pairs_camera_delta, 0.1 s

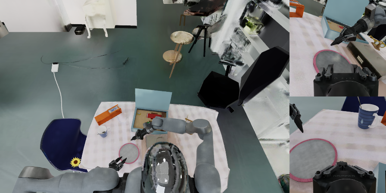R -114 371 1284, -75 55 37, -26 -75 60, 0. L -162 468 1146, 54 -30 79, 83 1 -56, 45. Camera 1258, 1 -63 -78

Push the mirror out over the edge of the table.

R: position x=+0 y=-1 z=+0 rotation rx=-0.3 ry=+0.0 rz=+0.4 | L: position x=-5 y=+13 z=-6 rotation rx=+1.2 ry=+3.1 rz=-7.4 grip=+1
